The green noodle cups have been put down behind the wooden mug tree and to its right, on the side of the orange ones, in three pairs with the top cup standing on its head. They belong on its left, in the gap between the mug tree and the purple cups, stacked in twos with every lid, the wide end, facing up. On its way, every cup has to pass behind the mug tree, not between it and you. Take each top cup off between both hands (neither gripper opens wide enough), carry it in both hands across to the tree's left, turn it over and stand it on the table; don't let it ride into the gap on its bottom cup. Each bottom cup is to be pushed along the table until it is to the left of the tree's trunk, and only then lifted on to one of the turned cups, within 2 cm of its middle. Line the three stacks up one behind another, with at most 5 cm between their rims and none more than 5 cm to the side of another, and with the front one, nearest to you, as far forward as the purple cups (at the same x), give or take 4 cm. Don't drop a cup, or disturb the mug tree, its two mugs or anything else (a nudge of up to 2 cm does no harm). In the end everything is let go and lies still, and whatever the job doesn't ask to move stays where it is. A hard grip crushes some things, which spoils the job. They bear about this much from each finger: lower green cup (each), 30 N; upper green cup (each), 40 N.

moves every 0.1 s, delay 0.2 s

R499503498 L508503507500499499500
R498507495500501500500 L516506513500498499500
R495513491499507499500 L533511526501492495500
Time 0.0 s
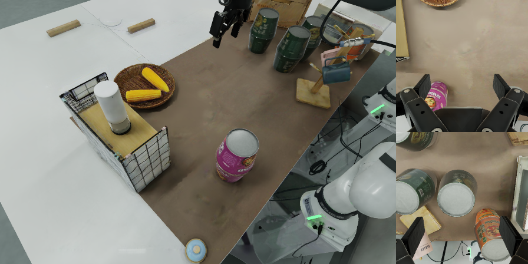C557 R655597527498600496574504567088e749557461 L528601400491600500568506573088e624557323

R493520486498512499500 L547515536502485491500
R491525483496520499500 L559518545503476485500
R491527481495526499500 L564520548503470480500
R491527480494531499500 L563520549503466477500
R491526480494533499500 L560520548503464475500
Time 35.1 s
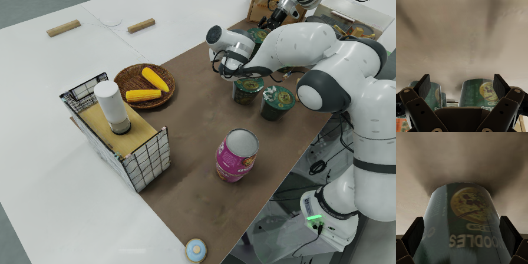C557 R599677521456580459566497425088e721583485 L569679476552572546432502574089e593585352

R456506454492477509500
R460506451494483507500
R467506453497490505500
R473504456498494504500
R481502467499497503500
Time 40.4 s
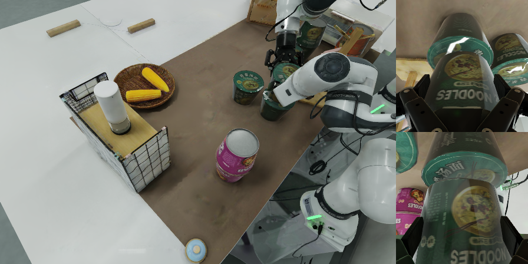C557 R597648414502567425600499502088e713578464 L595650397515582555403501526089e681566295

R501499497 L502489516
R501499497 L502489516
R501499497 L502489516
R501499496 L503490515
R501500495 L503490514
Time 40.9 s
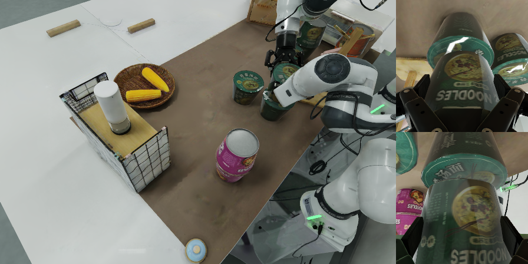C557 R597648415502567426600500502088e713577463 L595650398515582556403500525089e681566295

R501500495 L503491513
R501500495 L503491513
R501500495 L503491513
R501500494 L503491513
R501500494 L503491513
R501500494 L502491513
R501500494 L502491513
R501500494 L502491513
R501500494 L502491513
R501500494 L502491513
R502503495 L503494513
R502507495 L503497514
R502511496 L503502514
R502514496 L503505514
R502515495 L502507514
R501514495 L501506513
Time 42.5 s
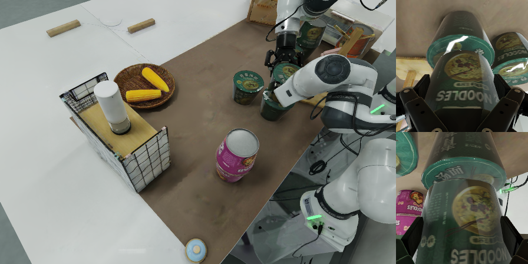C557 R597649415502568427600500503088e714577463 L596650398514581556403500525089e681566294

R500511494 L500504513
R499508494 L500502512
R499505502 L497499504
R499503510 L495498496
R499498524 L492492483
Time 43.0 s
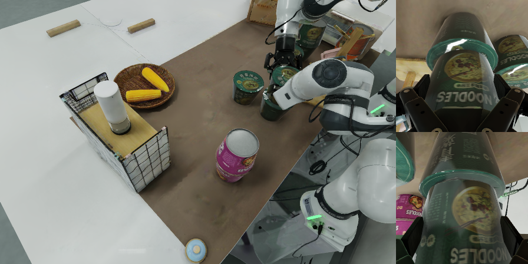C557 R598652416502568427600500502088e714577464 L596653398515581557403501524089e679565294

R499493538 L489487471
R507478551500505498500 L491469479501505500500
R516463560501509498500 L494453490500508501500e509505502
R532457567503520497500 L503445519502518500500e484489511
R547454569504530495500 L508443542503527499500
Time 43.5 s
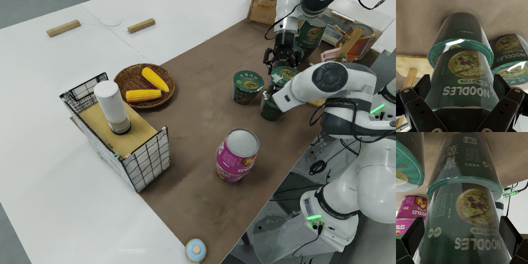C557 R597649426498569427600502498088e718574465 L595646395517578560403502526089e679565293

R561463571506534494500 L514455561503531498500
R568472572507536495500 L516469574502532497500
R571482571507533495500 L519485582501531496500
R570488569506531496500 L523494588501529496500
R568491568504527496500 L525500590501526496500
